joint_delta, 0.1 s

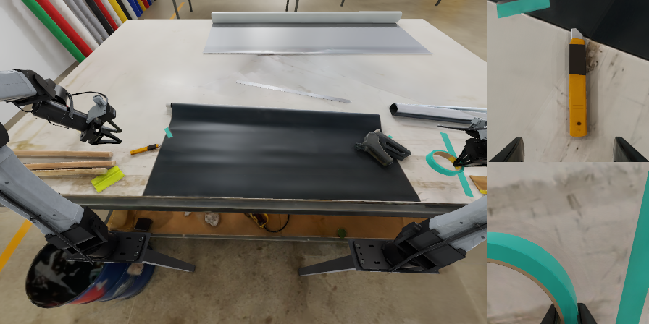R joints -50 113 88 -59 -6 -40, 270 -692 69, 14 -1 -99, -17 -99 -1, 11. L joints 27 107 80 -65 34 95, 342 469 99, 23 -51 -83, -92 -38 -2, 52. Camera -75 4 557, 56 3 -83, 3 -100 -1

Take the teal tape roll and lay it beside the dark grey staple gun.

R491497493507496493489 L505523493502505508501
